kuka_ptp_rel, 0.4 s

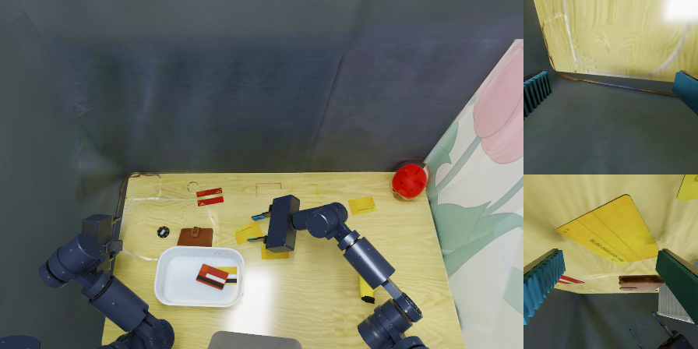R joints 146 -108 41 41 64 -60 -51, 476 46 26, 4 72 -70, -100 6 0, 68. L joints 56 115 56 123 -158 107 133, 381 437 107, 56 2 -83, -83 -1 -56, 92. Camera 65 2 1152, 48 3 -88, 10 -99 2

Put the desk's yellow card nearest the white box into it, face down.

R: PTP_REL {A1 0.36, A2 -0.69, A3 0.18, A4 -2.16, A5 0.61, A6 0.62, A7 -1.47}
R: GRIP(68.1)
